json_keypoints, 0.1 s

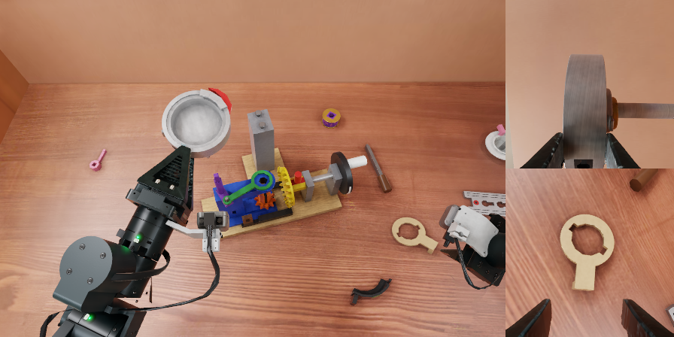R 268 -320 106, 42 32 -85, 83 -52 22, 46. L 301 145 338, 93 -34 14, 18 9 -98, 26. Camera 54 8 754, 49 8 -87, 5 -100 -6
{"right": {"points": [217.2, -358.0, 207.8, 240.4, -303.0, 98.6, 294.7, -336.8, 112.8]}, "left": {"points": [189.4, 185.6, 321.2, 305.2, 147.0, 315.8, 296.9, 143.0, 360.7]}}

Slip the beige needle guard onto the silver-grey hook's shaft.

{"right": {"points": [224.4, -372.3, 201.1, 242.5, -314.5, 92.4, 295.8, -351.9, 101.3]}, "left": {"points": [189.6, 185.4, 324.4, 303.0, 145.7, 332.4, 299.3, 144.1, 352.0]}}
